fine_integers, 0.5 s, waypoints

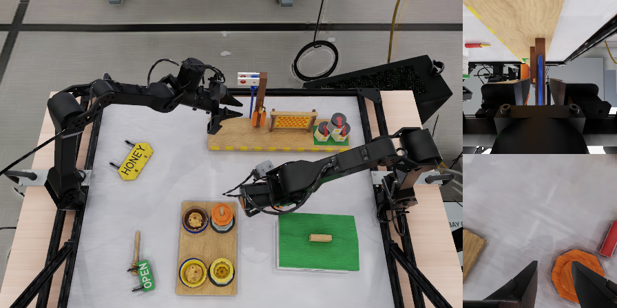R 5 -96 78, 33 15 -93, 45 -89 2, 25. L 248 -22 113, -1 -91 -42, 100 -1 0, 29. Camera -314 8 1000, 43 -1 -90, 0 -100 1
454,-9596,7799,-29348,-7064,-5638,2545,24757,-2151,11307,15343,15165,-9747,2900

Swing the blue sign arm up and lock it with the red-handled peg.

3506,-14885,5149,-30331,-394,-8002,2474,24748,-2140,11305,15341,15190,-9740,2774
